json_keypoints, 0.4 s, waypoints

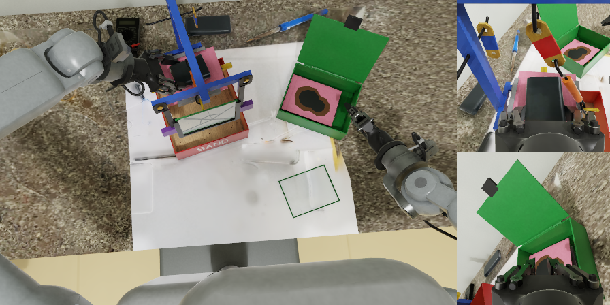R 453 -334 127, 82 25 -51, -28 -61 -74, 21. L 540 82 204, 23 -64 -74, -94 -34 0, 63. Camera 129 1 1044, 24 -2 -97, -7 -100 0
{"right": {"points": [354.5, -363.8, 188.9, 458.8, -321.4, 142.7, 447.4, -346.2, 112.2]}, "left": {"points": [512.5, 158.3, 292.1, 501.3, 67.8, 203.7, 579.4, 96.0, 204.0]}}

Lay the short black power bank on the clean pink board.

{"right": {"points": [354.4, -363.6, 188.8, 458.9, -321.1, 143.0, 447.3, -346.4, 112.0]}, "left": {"points": [512.4, 155.5, 280.5, 520.5, 71.6, 192.6, 560.0, 85.8, 192.7]}}
